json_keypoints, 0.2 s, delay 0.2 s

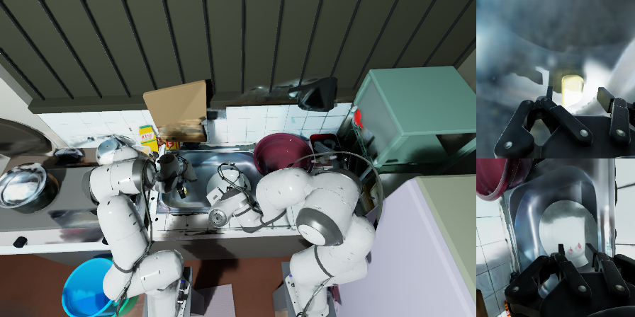R 367 18 200, 59 -13 -80, -79 13 -60, 40. L 494 302 29, -2 -1 -100, -93 -36 2, 76. Camera -145 -4 1338, 54 -2 -84, -4 -100 -1
{"right": {"points": [296.8, 33.5, 295.8, 391.1, 14.3, 218.0, 343.3, 21.9, 181.7]}, "left": {"points": [496.3, 303.5, 148.7, 449.3, 285.0, 29.8, 538.4, 319.2, 27.6]}}

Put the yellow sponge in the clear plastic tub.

{"right": {"points": [299.4, 35.9, 299.2, 395.4, 16.5, 223.6, 348.6, 24.1, 186.3]}, "left": {"points": [500.3, 302.7, 149.7, 455.4, 285.8, 29.9, 543.9, 320.0, 29.5]}}
